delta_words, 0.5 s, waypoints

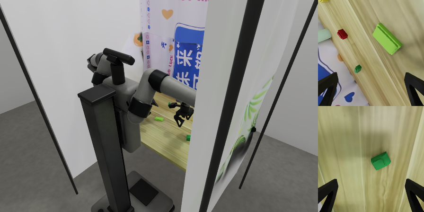R 156 769 944, 0 100 0, 63 0 78, 89. L -46 813 1144, 65 71 29, -71 69 -10, 89. Camera 912, 0 56 83, 100 0 0

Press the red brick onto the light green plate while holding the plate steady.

R left 5 down 17 away 57 tipaway 10 cw 18 tipright 2 close 11 L down 34 away 2 tipaway 1 close 15
